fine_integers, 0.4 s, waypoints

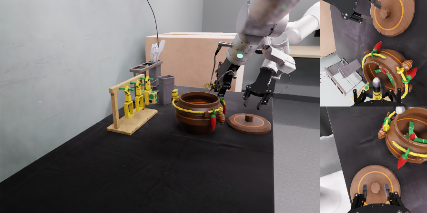R 317 -112 79, 22 68 -70, 95 -31 0, 39. L 415 17 166, 41 -53 -75, -27 71 -65, 17. Camera 275 695 364, 42 -83 -37, -90 -44 -2
31705,-11151,7867,-20568,-14964,-8614,3920,41513,1718,16606,-5810,26192,-9253,1681

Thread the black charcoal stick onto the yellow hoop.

31698,-11129,7873,-20558,-14965,-8618,4026,36174,-428,13085,-3626,25591,-10755,0
